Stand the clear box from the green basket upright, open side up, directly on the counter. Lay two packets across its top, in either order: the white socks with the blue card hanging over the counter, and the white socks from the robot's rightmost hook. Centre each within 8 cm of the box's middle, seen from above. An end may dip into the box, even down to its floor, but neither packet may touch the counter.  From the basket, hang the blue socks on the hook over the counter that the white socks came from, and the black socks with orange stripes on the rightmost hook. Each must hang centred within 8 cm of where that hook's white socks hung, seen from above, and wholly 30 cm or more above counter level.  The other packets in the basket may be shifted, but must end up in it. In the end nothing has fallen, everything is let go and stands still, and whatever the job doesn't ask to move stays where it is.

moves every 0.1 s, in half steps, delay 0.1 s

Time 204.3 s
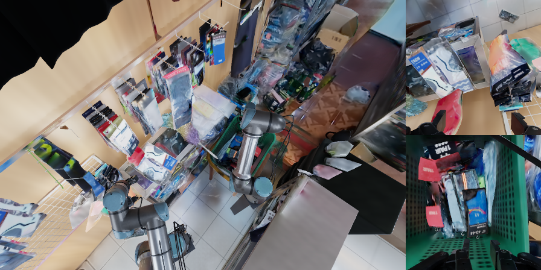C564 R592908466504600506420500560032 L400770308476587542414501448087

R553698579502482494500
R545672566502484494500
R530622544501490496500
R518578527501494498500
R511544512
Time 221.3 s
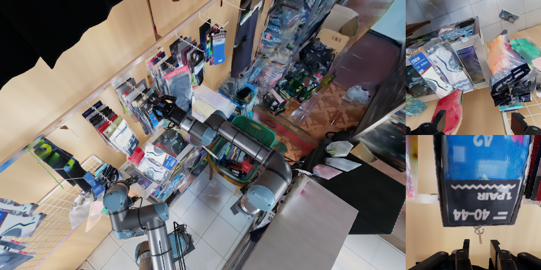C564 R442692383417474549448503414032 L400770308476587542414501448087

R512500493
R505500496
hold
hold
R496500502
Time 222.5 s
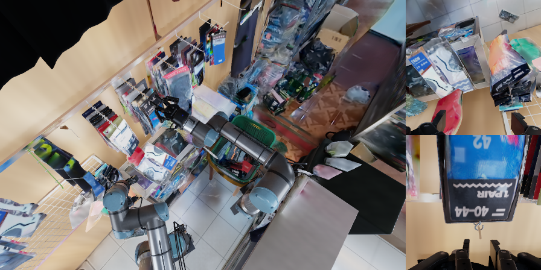C564 R445692382417474549448503414032 L400770308476587542414501448087

hold
R527520499493502496500
R554540498486506493500
R599576496474508485500
R636604495463512480500
R662626495453514476500
R678642497448516473500
R680654505446518473500
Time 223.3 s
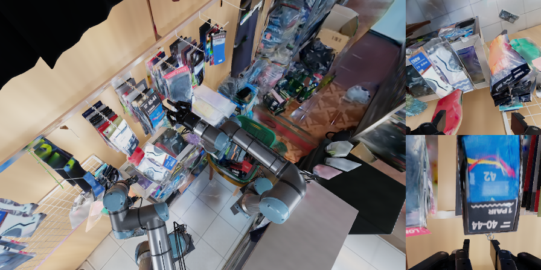C564 R459703382418488556444495417032 L400770308476587542414501448087

R680660512445518475500
R674666525445520478500
R666670536444522479500
R659674551443524484500
R651676562444526487500
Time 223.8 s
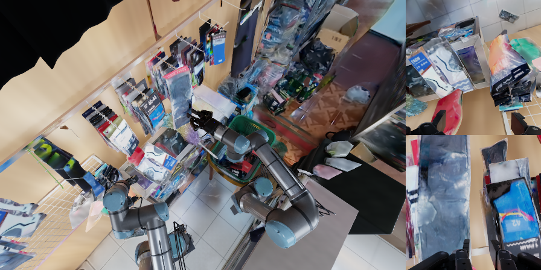C564 R486726385424515563435481427032 L400770308476587542414501448087

R644680577443528488500
R640682586445530489500
R634682595443532491500
R632682598445532492500
R631684600445532492500
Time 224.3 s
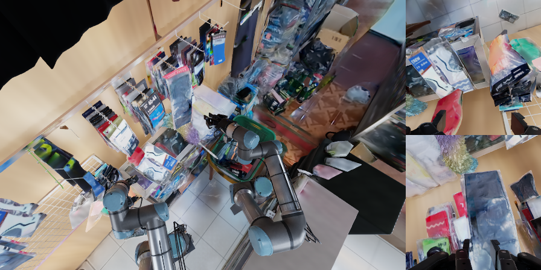C564 R507753397436539566423467445032 L400770308476587542414501448087

R632684601445532492500
R632684601445532492500
R632686601445532492500
R631686600445532492500
R631686600443532491500
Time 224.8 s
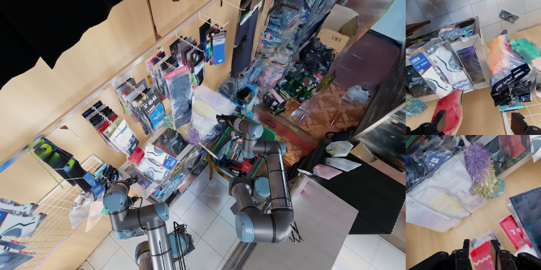C564 R527780413449560561414458469032 L400770308476587542414501448087

R629688598446530490500
R627688597446530490500
R626688596450528488500
R622690594453528488500
R618694593456526487500
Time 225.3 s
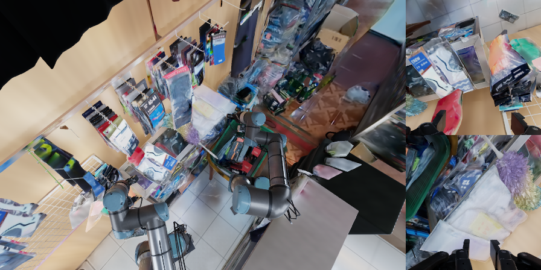C564 R546808428461578549409458495032 L400770308476587542414501448087

R615696591458526487500
R611700589462524484500
R607704588465522484500
R602706585468520483500
R599710583471520483500
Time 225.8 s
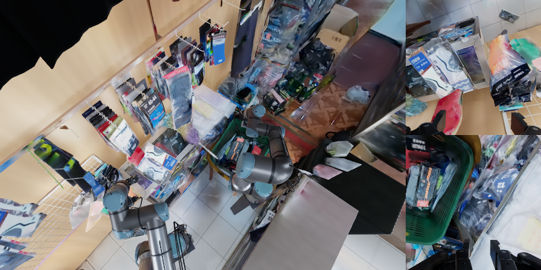C564 R564840443474590534407467517032 L400770308476587542414501448087

R597710582473518482500
R595712581475518481500
R595714581476518479500
R594714580476516479500
R594714580476516479500
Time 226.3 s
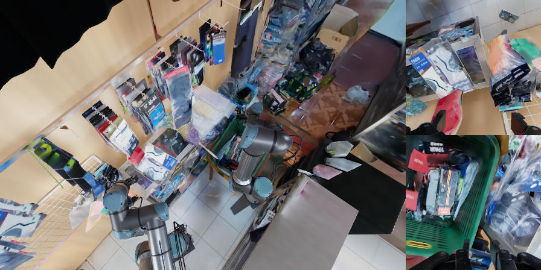C564 R577868455485596524407478528032 L400770308476587542414501448087

R594714580476516479500
R590716577476516482500
R585718574476516482500
R575720567480514484500
R566722559483512486500
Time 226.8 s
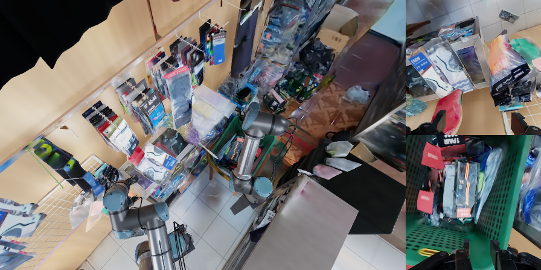C564 R590900467497599512408492538032 L400770308476587542414501448087

R553722550486510488500
R544722542489508491500
R531724533494504494500
R524726526495504497500
R515726520
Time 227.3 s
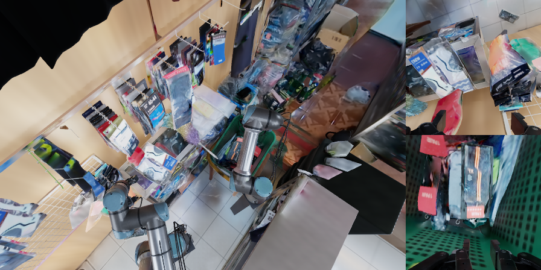C564 R598933475503600505409500542032 L400770308476587542414501448087

R512726518
R508702513
R507676512
R504624505
R503580502
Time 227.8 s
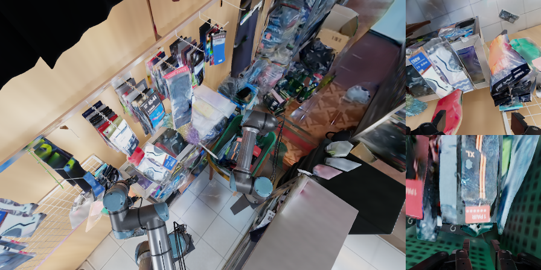C564 R600964478503600504410501543032 L400770308476587542414501448087

R502544501
R502522501
R502510501
R501504498
hold
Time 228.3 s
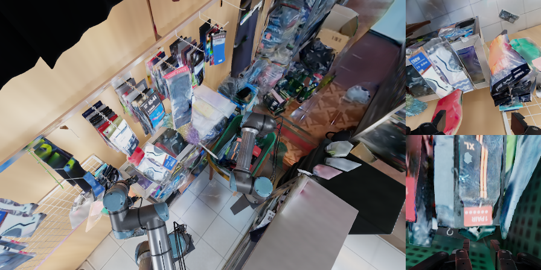C564 R600972478503600504410501543032 L400770308476587542414501448087

hold
hold
hold
hold
R501496503
R501496506
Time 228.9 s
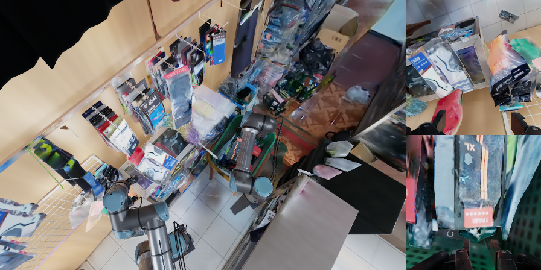C564 R600973477503600504410501543032 L400770308476587542414501448087

R501496506
hold
hold
hold
hold
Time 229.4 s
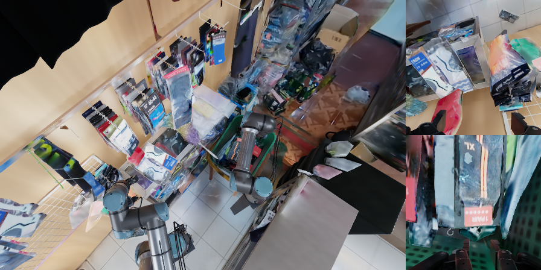C564 R600972478503600504410501543032 L400770308476587542414501448087

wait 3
R499524502501500496500
R498546506501500491500
R498576511503500485500
R498598513503500481500
R498612518506502477500
R499620519505502474500
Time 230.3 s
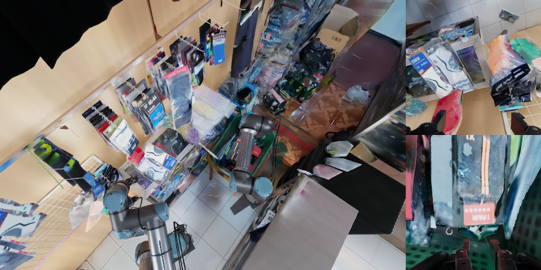C564 R600979480509599505410506543032 L400770308476587542414501448087

R498612518506502477500
R499604516504502479500
R498576511503502485500
R498550506501502491500
R497530501
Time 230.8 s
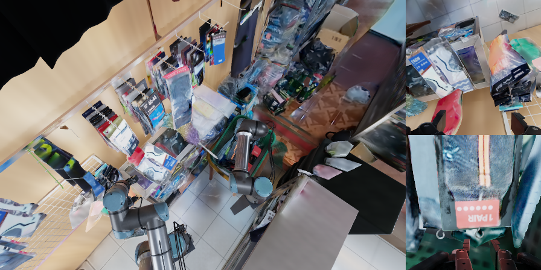C564 R600995483520598508412515544032 L400770308476587542414501448087

R498516499
R498510496
R499506494
R499504494
R499504497
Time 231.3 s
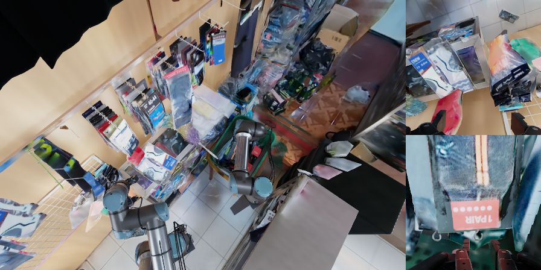C564 R600997483521597508412516545032 L400770308476587542414501448087

hold
hold
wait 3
R503512499
R507528500
R508534498
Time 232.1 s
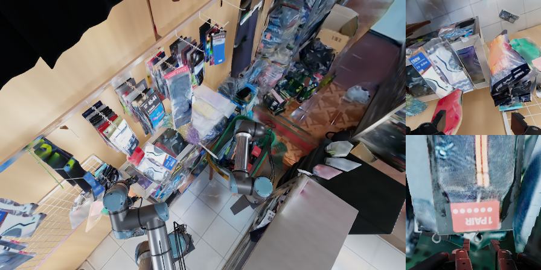C564 R600998483521597507412516545032 L400770308476587542414501448087

R510538499
R510536499
R507532500
R507524500
R504516501
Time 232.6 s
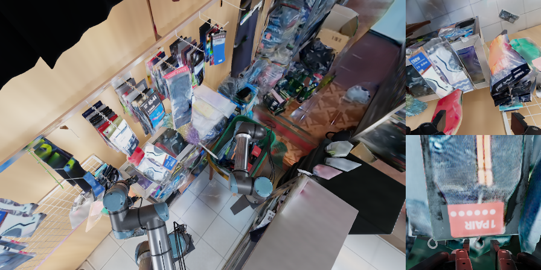C564 R601999483521597507412516545032 L400770308476587542414501448087

R503510499
R503506499
R500504500500498500468
R500502500500498500468
R500502500500500500468
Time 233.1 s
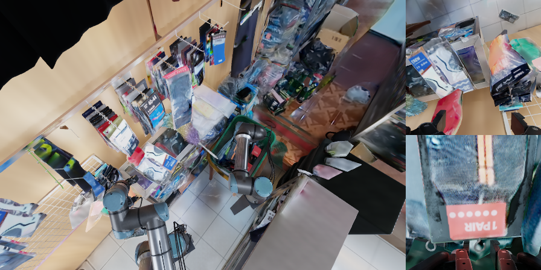C564 R602999483521597507412516545032 L400770308476587542414501448087

hold
R502500501500500500478
R502500501500500500482
R500500500500500500482
R500500500500500500482
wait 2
R500472500
R500446500
R500416500
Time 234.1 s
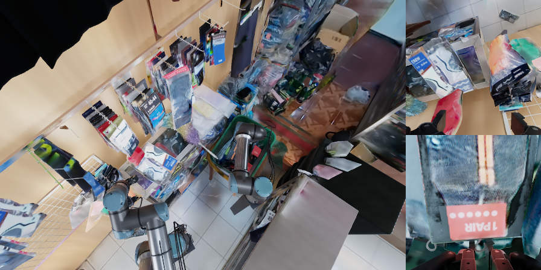C564 R602999482521597507412516544018 L400770308476587542414501448087

R502392504
R503376499
R503364495
R508336484
R512310475
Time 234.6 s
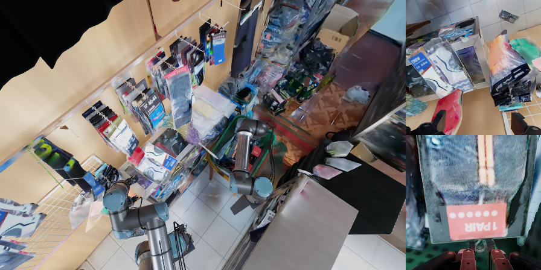C564 R602989482521598507412516544018 L400770308476587542414501448087

R515286467
R517270461
R519262457
R518258455
R517256456503500502490
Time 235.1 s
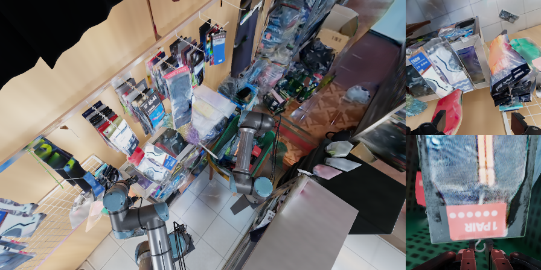C564 R604958477521597507412516544018 L400770308476587542414501448087

R514256461505498503490
R509256472510498507490
R502258482515496510490
R494258498520496513490
R488258511525494519490
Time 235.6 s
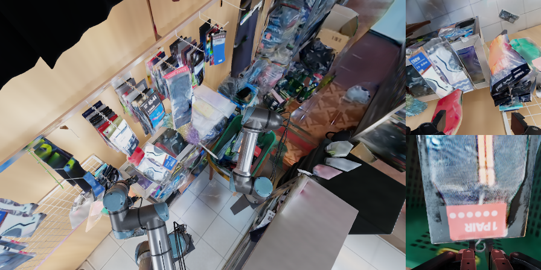C564 R606922472519598511411512544018 L400770308476587542414501448087

R481258525530492523490
R477258535535492526490
R472256542537490527490
R472256546539490528490
R470256548540490529490
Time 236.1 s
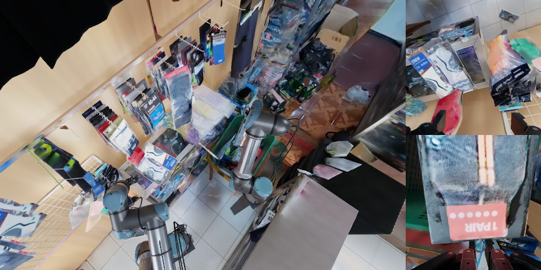C564 R603883477505596528409492541018 L400770308476587542414501448087

R469254549540490529490
R468254551542490531490
R467254550543488529490
R466254554545488526490
R465254556546486521490
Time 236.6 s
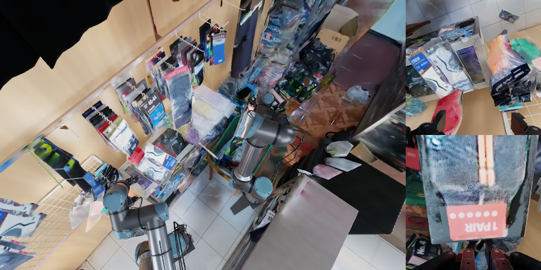C564 R598847485488587548410470532018 L400770308476587542414501448087

R464256560549484516490
R462258564551484510490
R460258567554482505490
R458258570558480500490
R455260574562480493490
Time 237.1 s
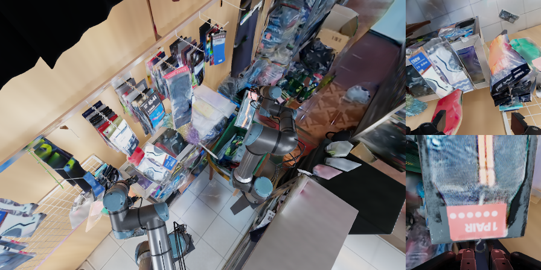C564 R593812495478571567411458515018 L400770308476587542414501448087

R453260577565478488490
R449262579569478484490
R447262583571478480490
R446262584572478479490
R446268584573478477490
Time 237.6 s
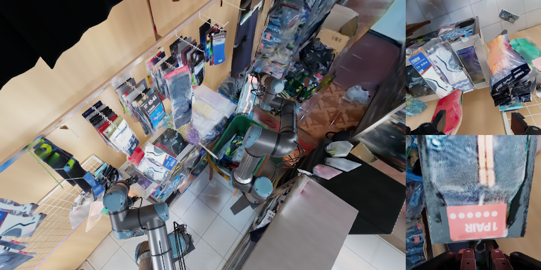C564 R587780505474549583408462494018 L400770308476587542414501448087

R446268584574478475490
R444268583574478475490
R443270585573478477490
R442272586572480476490
R445292586564482480490
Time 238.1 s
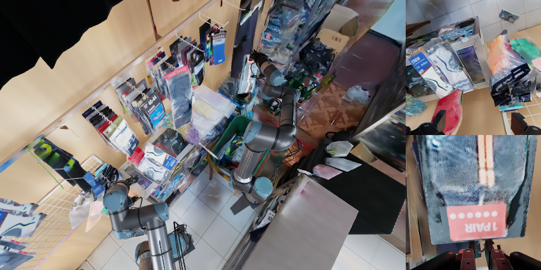C564 R579745519468518593406480472018 L400770308476587542414501448087

R446310584554486483490
R448338581544490488490
R450360578536492493490
R452378579528494497490
R453388581522496500490
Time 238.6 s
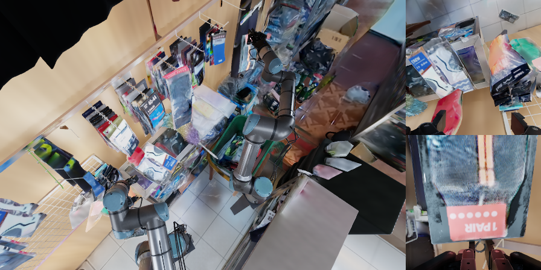C564 R571716533462494592408498462018 L400770308476587542414501448087

R455400578518498502490
R456410576514500504490
R468434555509500504490
R476456537506500502490
R485476519
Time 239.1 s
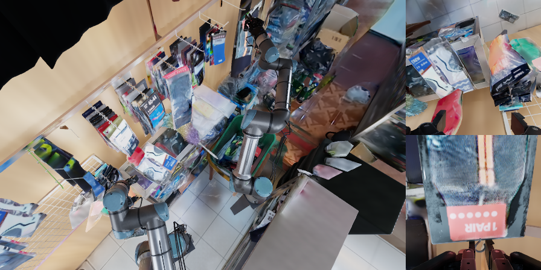C564 R565703544461486591408499461018 L400770308476587542414501448087

R492488509
R495494504
R497496501
hold
hold
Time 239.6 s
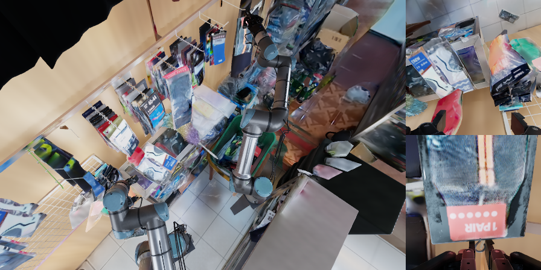C564 R564702545461486591408500461018 L400770308476587542414501448087

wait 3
R499490509
R497478515
R494474523
R492474526
R489484524
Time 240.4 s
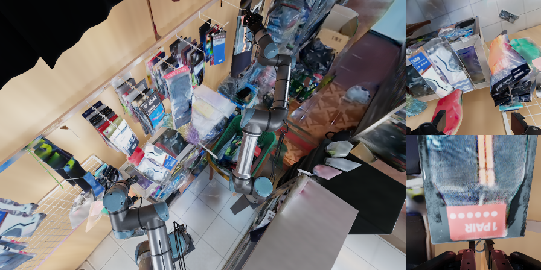C564 R564700547461486591408500461018 L400770308476587542414501448087

R486494522
R482504519
R481508518
R481512518
R481512518
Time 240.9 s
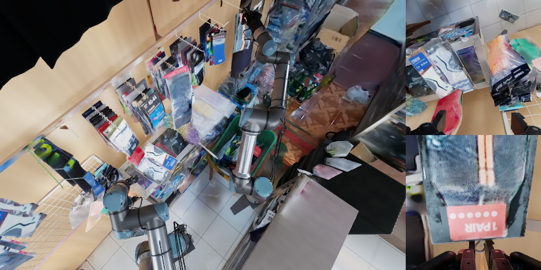C564 R562699550461486591408500461018 L400770308476587542414501448087

R486510514
R489510512
R493508507
R497504505
R498504503
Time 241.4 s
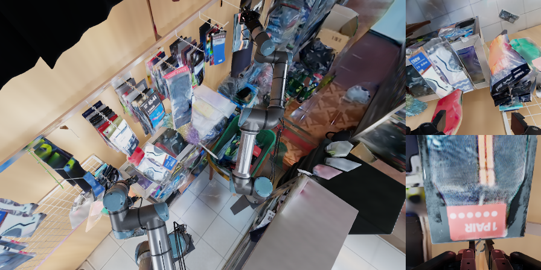C564 R560700552461485591408500461018 L400770308476587542414501448087

hold
hold
hold
hold
hold
R500500500499500502515
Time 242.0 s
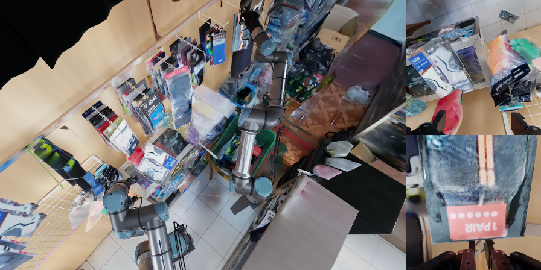C564 R560700552461485591408500461018 L400770308476587542414501448087

R500500500499500502515
R501500498499500502515
R501500498500500500515
R501500498500500500513
R501494496
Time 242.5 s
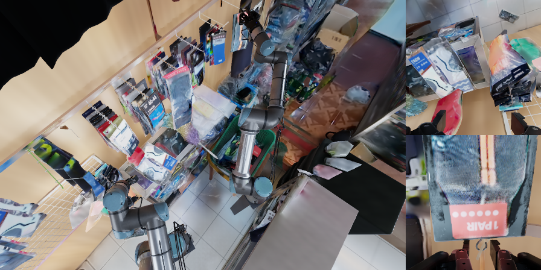C564 R560701552461486591408499461032 L400770308476587542414501448087

R511492469
R522492445
R536494414
R547496390
R549500384
